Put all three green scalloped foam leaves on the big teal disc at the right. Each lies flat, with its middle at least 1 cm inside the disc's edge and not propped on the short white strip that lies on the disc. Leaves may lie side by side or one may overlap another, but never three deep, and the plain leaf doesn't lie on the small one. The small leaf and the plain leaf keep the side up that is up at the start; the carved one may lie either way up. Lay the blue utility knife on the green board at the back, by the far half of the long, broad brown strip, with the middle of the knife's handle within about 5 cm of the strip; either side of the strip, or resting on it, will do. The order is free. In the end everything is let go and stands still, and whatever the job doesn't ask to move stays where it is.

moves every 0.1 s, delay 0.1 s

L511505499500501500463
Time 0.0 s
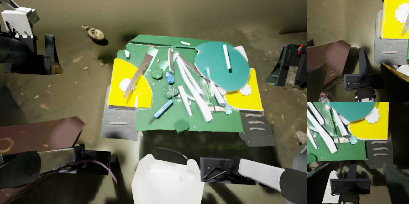C572 R594608301504586551600501491087 L417610312504589546600500492087

L521510497500503500463
L543520494501507499479
L558524490503510499500
L568527486503513498500
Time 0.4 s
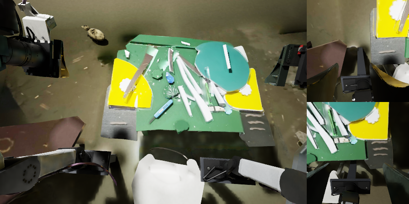C572 R594608301504586551600501491087 L430618311509589544598499482050

L570530486503513498500
L569533487502514499500
L569534487501515499500
L568534488501516499500
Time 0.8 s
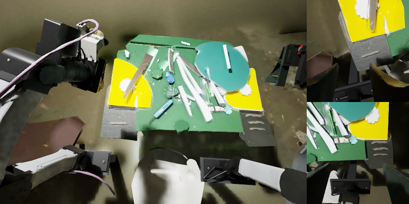C572 R594608301504586551600501491087 L453628307520588543593498462050

L569535489502516499500
L569540490501516500500
L568543489500516501500
L567543490500515501500
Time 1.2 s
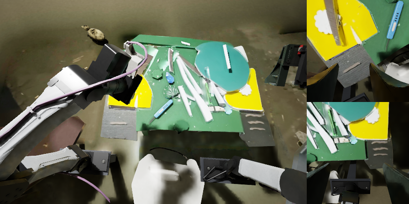C572 R594608301504586551600501491087 L482642303533586539580497440050

L567543490500513501500
L563545491499509501500
L559547492499505502500
L540540497
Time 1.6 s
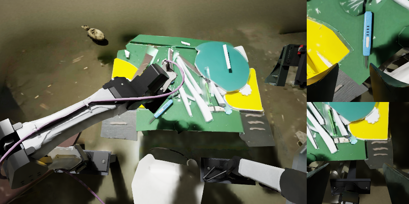C572 R594608301504586551600501491087 L505658299538587532570496428050

L525530502500498502500
L512511506502497500500
L507502505502498499500
L507496504502499498500
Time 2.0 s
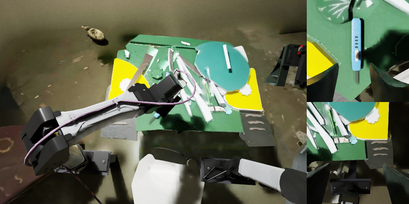C572 R594608301504586551600501491087 L510667299535588531570497429050

L506496503
L506496503
L506496502
L506496503
L506496503
L506496503
L506496503
L506496503
L505496502
L505496502
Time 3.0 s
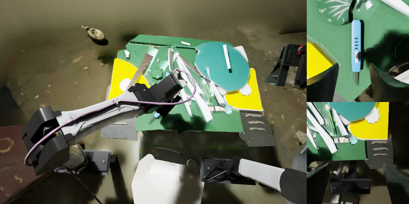C572 R594608301504586551600501491087 L510666299536588532570497429050

L504496502
L504496502
L504497502
L504496502
L504496502
L504497502
L504496502
L504496502
L504496502
L505505503501501500500
L507513504501501501500
L507525504500502503500
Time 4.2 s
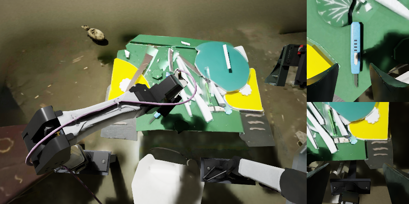C572 R594608301504586551600501491087 L512668300536587533570497429050

L506533503499503504500
L503532502498503504500
L499528500498503505500
L498521499498503504500
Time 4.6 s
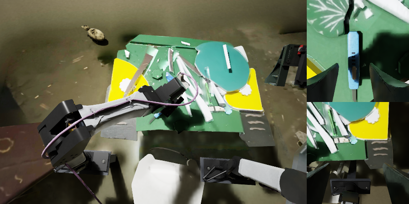C572 R594608301504586551600501491087 L514677301534589531570498429050

L498517499498503503500
L498510499499502502500
L497506498499502502500
L498503499
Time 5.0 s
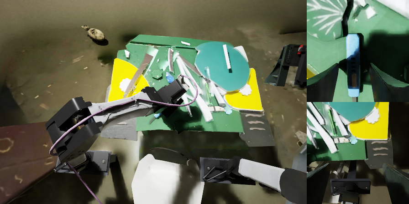C572 R594608301504586551600501491087 L514681301532590530570499428050

L498503499
L498503499
L498502499
L498502499
L498502499
L498502499
L498502499
L498502499
L498502499
L498502499
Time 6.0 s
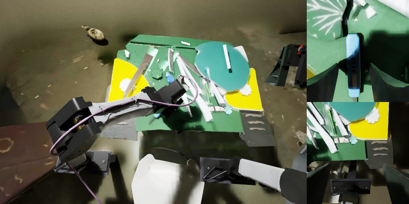C572 R594608301504586551600501491087 L514681301532590530569500428050

L499502499
L498502499
L499501500500500500460
L500500500500500500460
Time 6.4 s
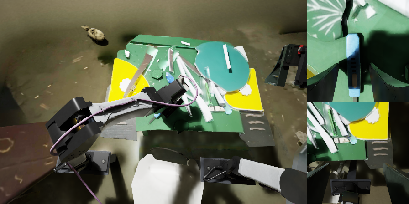C572 R594608301504586551600501491087 L514681301532590529569499427032

L499500500500500500469
L499500500500500500481
L499500500500500500481
L500500500500499500481
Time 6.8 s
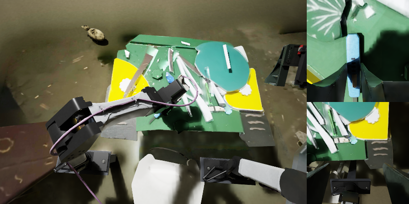C572 R594608301504586551600501491087 L514681301532590529568500427021

L501490501502499498490
L503480502503499495490
L504458507505498492490
L505436512507498489490
L497428534506494490490
L491430556505491492490
L477449572502486496490
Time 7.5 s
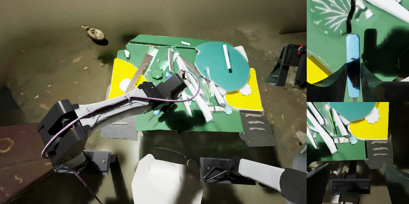C572 R594608301504586551600501491087 L512666307534589532571498430021

L470466574499485499490
L468486570496486502490
L468496568495486503490
L469498569496487503490
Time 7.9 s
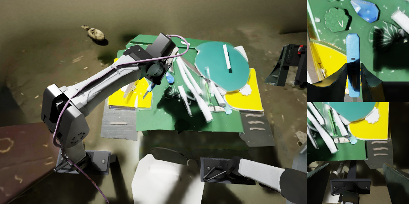C572 R594608301504586551600501491087 L501659332523591534583499445021

L470498571498488502490
L472505567500491500490
L474512562501494499490
L484517539499498499490
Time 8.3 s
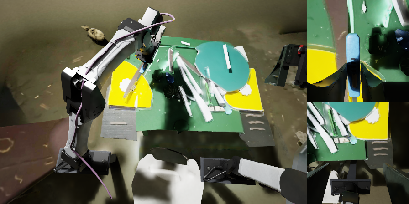C572 R594608301504586551600501491087 L491662355516593533590501456021

L494520522
L501510508
L504500504
L503496503
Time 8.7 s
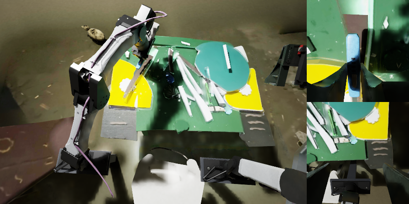C572 R594608301504586551600501491087 L488669360515594532590500456021

L503496503
L503496503
L502496503
L502496503
L502496503
L503496503
L502496503
L502496502
L502496502
L501496502
L501496502
L501496502
L503504506
L505512510502500499490
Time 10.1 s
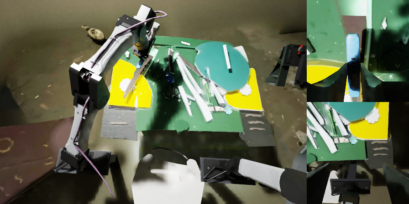C572 R594608301504586551600501491087 L488668360516593532590500456021

L505519510
L503524507
L501522503498499501490
L499520499497499502490
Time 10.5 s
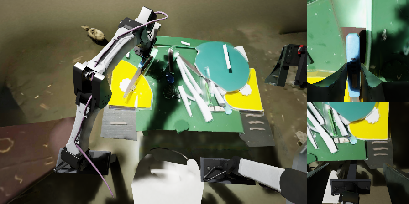C572 R594608301504586551600501491087 L491673364518592535590500456021

L498517498497499502490
L498509499
L499504499
L499503500
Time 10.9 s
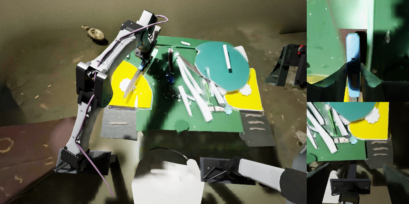C572 R594608301504586551600501491087 L490677363516593533590500456021

L499503500
L499503500
L499503500
L499502500
L499503500
L499503500
L499503500
L499503500
L499503500
L499501500500500500514
L500500500500500500514
L500500500500500500512
hold
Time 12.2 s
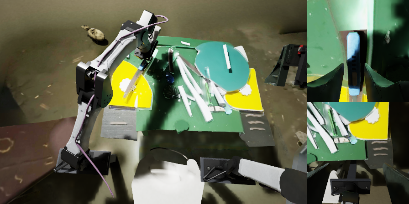C572 R594608301504586551600501491087 L490677363516593533590500456033

hold
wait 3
R490506502500502500500 L500488501502500499500
R479513504500504501500 L501476503505500498500
R458526506499510502500 L495453497507499497500
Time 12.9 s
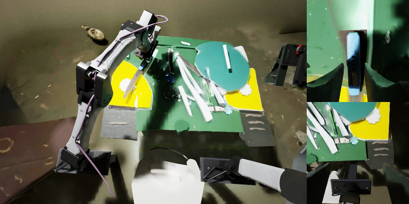C572 R592609302503586551600502492087 L490677363516593533590500456033

R445533506499518503500 L488430492509498495500
R437538506499527504500 L469423474509496496500
R438540508499534504500 L454429458507494497500
R440542510499540505500 L439448448504491498500
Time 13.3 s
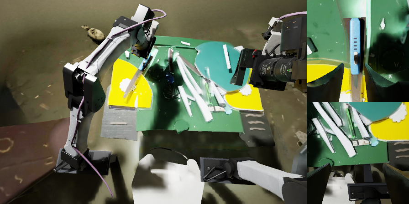C572 R571621305504588547599504484087 L486663358519591537590499456033

R440545514499542505500 L433465445501489499500
R439549517499543504500 L432477442500489500500
R438549518501542504500 L435480442500489500500
R437548519503539504500 L436480441501489500500
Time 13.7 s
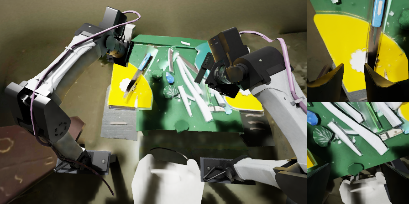C572 R548638308515591538588505453087 L465652340515591539594499466033

R436544522505537504500 L436481441501489500500
R437541524507529504500 L437484441500491500500
R439541525508522504500 L439488442500493500500
R458535520506515502500 L454493453500497500500
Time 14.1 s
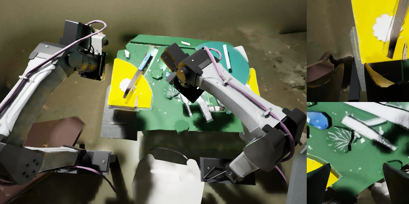C572 R524659313525593529568504427087 L440645320508590542598500480033

R475527517505510500500 L469497464
R490511513505506500500 L486501478
R494500512506503500500 L494504485
R496495509505501500500 L499504490
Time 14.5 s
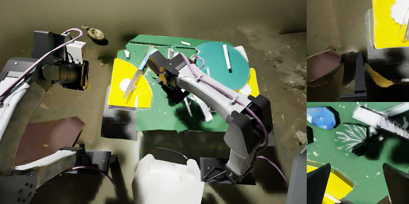C572 R519667316527593527563504422087 L432643314508590543598501481033

R497495508505501499500 L499504490
R496495508505500499500 L499504491
R497495508505500499500 L499503491
R496495507504500500500 L499503491
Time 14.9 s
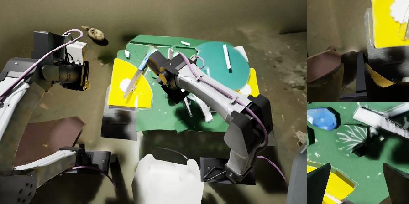C572 R519667316527592527562505422087 L432643314508590543598501480033

R496495507504500500500 L499503491
R496495507504500500500 L499503491
R496495507504500500500 L498503491
R496495507504500500500 L498503491
R497496506504500499500 L499502493
R498498504 L499501494
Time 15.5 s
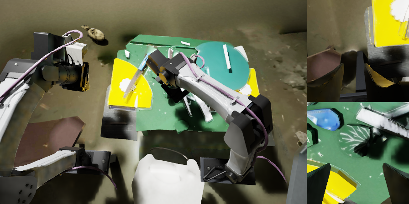C572 R519666317526592529562507422087 L432643313508590542598500480033

L499501494
L499501494
L499501494
L499501494
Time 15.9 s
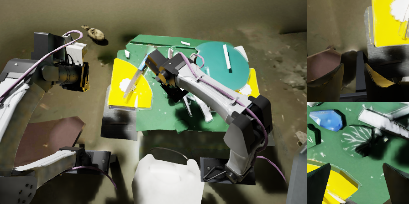C572 R519665318527591531562508422087 L432644313509590542598500480033

L500501495
L500501497
hold
hold
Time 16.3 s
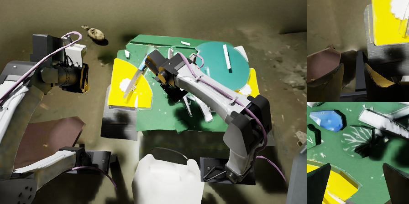C572 R518666318528591531562508422087 L432644312509590542598500480033

hold
R499509501499499499500
R498517503498499499500
R499529503496498497500
R500536503495498496500
R502533501495498496500
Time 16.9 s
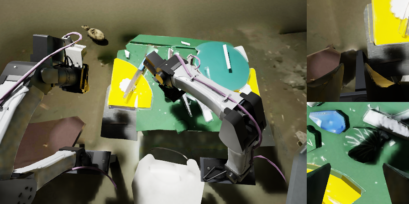C572 R517672320528591531562507422087 L432644312509590542598500480033

R503528499495498496500
R504520498496498497500
R505516498496498497500
R505510497497498498500
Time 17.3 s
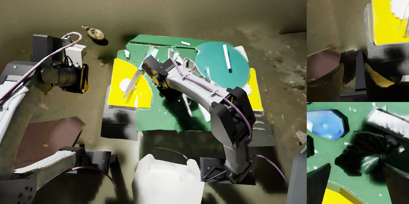C572 R516680321530591528562503422087 L432644311509590542598500480033

R505506497497499498500
R505505497498499498500
R505505497498499498500
R505504497498499498500
R505505497498499498500
R505505497498499498500
R505505497498499498500
R505505497498499498500
R505505497498499498500
R505504497
R505504497
R504504497
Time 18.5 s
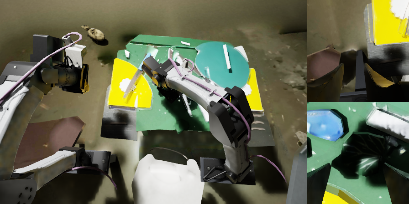C572 R516681321531591527563502422087 L432644311509590542598500480033

R502502499499500499460
R500500500500500500460
R499500500500500500460
R499499500500500501460
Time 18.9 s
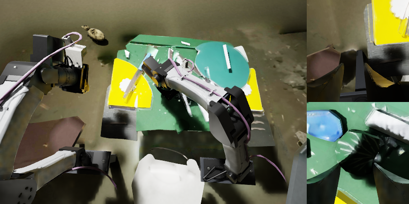C572 R517681320531591527563502423054 L432644311509590542598500480033

R499499500500500501460
R499500500500500501460
R498488502502500503490
R496477503505500505490
R499454510507499507490
R502431516510497509490
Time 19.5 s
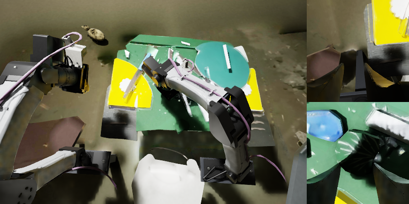C572 R516681321531591528563502423054 L432644311509590542598500480033

R521425533509492507490
R540429549508487505490
R559448556504482500490
R565464552500477496490
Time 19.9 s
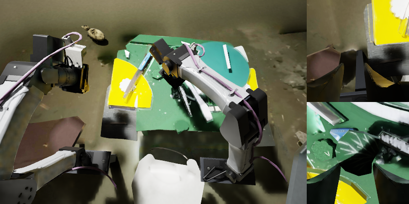C572 R524665332525590536568511427054 L432644311509590542598500480033

R560472550499472496490
R556478551499470496490
R557490551497470495490
R558500550496471494490
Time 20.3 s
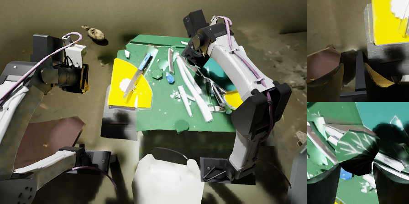C572 R549656353521588542583507444054 L432644311509590542598500480033

R554508548496476496490
R551512546497481498490
R531516531498486500490
R514520517498490501490
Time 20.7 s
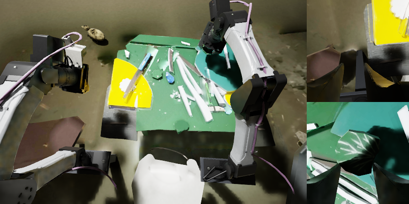C572 R568663368519589542590500457053 L432644311509590542598500480033

R501509506499493502490
R494499504501494503490
R494493504502496504490
R495493503502497504490
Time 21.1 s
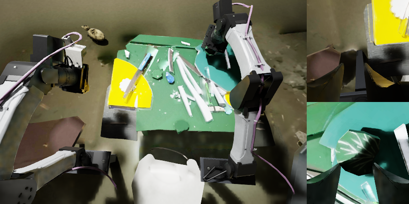C572 R569667369519590541592499461053 L432644311509590542598500480033

R495493502501498504490
R495493502501498503490
R496493502501498503490
R496494501501498503490
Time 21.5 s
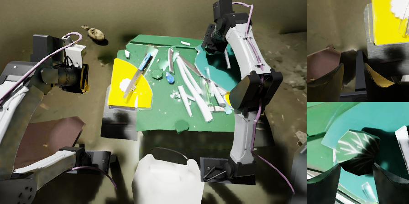C572 R569666370518589542592499462053 L432644311509590542598500480033

R496495500501498503490
R496496500500498503490
R496496500500498503490
R496495500500498503490
R496495500501498503490
R496495500501498503490
R496496500500498503490
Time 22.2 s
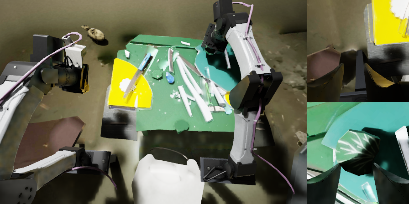C572 R569666370518589542592499462053 L432644311509590542598500480033

R496496499500498503490
R496496499500498503490
R496496499500498503490
R497503502500498503490
R499510506
R499517506499498502490
R499522504498499502490
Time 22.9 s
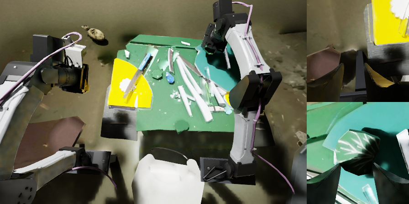C572 R569668371518589542593499462053 L432644311509590542598500480033

R499518503
R500513501498499502490
R500509498497499502490
R500507498498499502490
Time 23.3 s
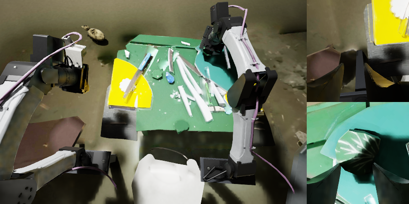C572 R569673372518589542593499462053 L432644311509590542598500480033

hold
R500497499
R500497499
R500497499
